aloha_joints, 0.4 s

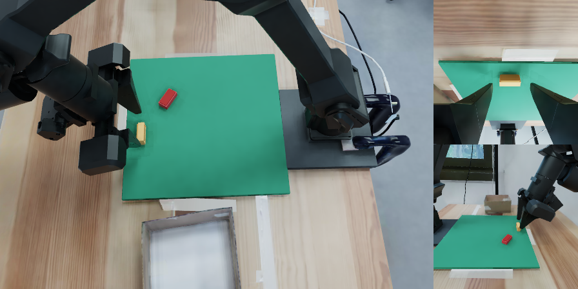R joints 2 122 87 -77 0 0, 301 7 32, -38 -2 -93, 3 -100 1, 54. Camera 178 279 574, 0 -40 -92, -100 2 -1
[0.029, 2.126, 1.515, -1.350, 0.008, 0.000, 0.62]

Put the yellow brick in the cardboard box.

[0.031, 2.220, 1.576, -1.378, 0.009, 0.001, 0.16]
